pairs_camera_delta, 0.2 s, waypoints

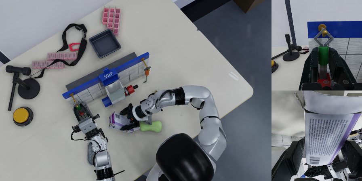R -58 127 1075, -71 42 57, 10 86 -51, 58. L -220 57 1008, -48 -87 10, 87 -46 15, 15. Camera 1139, 0 -29 -96

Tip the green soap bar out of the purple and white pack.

R: position x=+2 y=+1 z=+4 rotation rx=+0.0 ry=+0.6 rz=-0.1 grip=-4 | L: position x=+0 y=+0 z=+0 grip=-15
